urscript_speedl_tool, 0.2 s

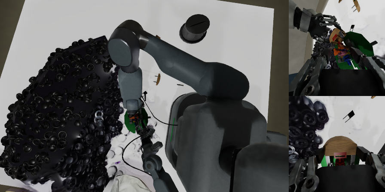R -65 1021 43, 0 100 -3, 100 0 4, 84. L -35 972 -56, -29 56 77, 64 72 -28, 56. Camera 1187, 0 99 12, 100 0 0

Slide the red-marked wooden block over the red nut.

speedl(in_tool([-0.017, -0.003, 0.003, 0.00, 0.00, 0.00]), a=5) # right
rq_move(146) # right
speedl(in_tool([0.000, 0.000, 0.000, 0.00, 0.00, 0.00]), a=5) # left
rq_move(115) # left
